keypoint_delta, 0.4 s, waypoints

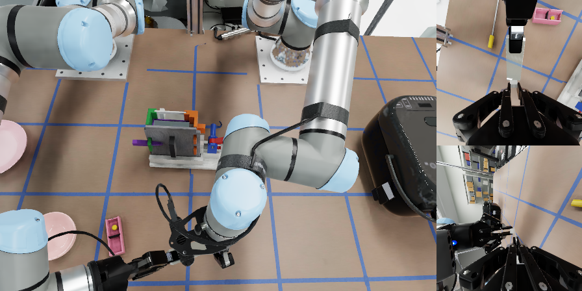R -52 664 78, 84 42 34, -39 91 -16, 3. L 29 685 111, -8 100 -3, -37 0 93, 18. Camera 823, 6 88 47, 100 -7 0

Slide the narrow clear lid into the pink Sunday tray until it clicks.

R500501500498502499502494501 L504484501491500511501500485
